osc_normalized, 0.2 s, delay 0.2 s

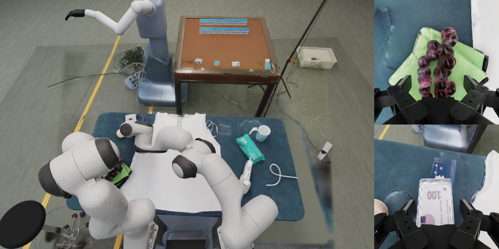R 615 363 51, 56 9 -82, 17 -99 0, 72. L 310 463 53, 0 0 -100, -26 -96 0, 85. Camera -118 -31 1212, 55 4 -83, 3 -100 -2

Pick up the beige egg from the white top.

[-0.001, -0.002, 0.073, 0.000, 0.000, 0.000, -0.68, 0.004, 0.000, 0.077, 0.000, 0.000, 0.000, -1.00]
